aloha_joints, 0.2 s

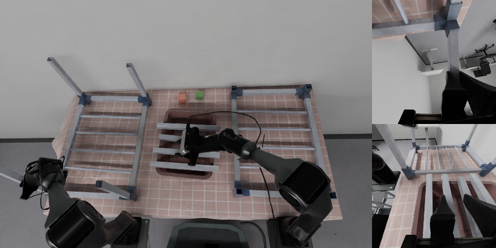R joints 40 108 -67 79 34 -106, 277 99 142, 10 81 -58, 99 -11 2, 44. L joints 50 82 -50 61 41 104, 147 640 190, -7 78 -62, -98 6 19, 20. Camera 5 -2 941, 42 9 -90, 0 -100 -9
[0.872, 1.432, -0.869, 1.067, 0.708, 1.821, 0.20, 0.705, 1.877, -1.162, 1.372, 0.586, -1.842, 0.44]

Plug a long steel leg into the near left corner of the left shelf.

[0.896, 1.372, -0.748, 1.210, 0.601, 1.621, 0.00, 0.705, 1.877, -1.162, 1.372, 0.586, -1.842, 0.44]
